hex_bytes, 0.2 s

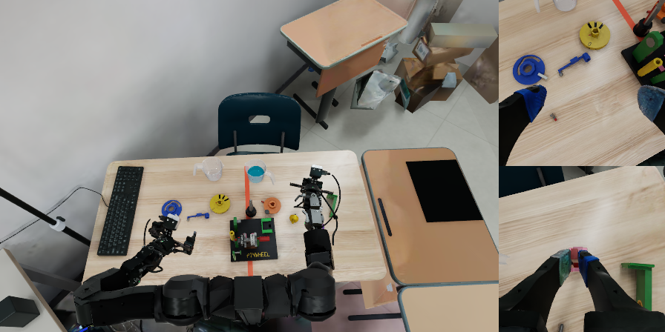R 237 1103 563, 18 65 74, 97 1 -24, 6. L -254 1042 343, 30 67 68, 91 0 -41, 91. Camera 1242, -1 87 50, 100 2 0

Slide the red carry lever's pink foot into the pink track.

7CC6DE6D88AA807783FFF80080080080080080000B
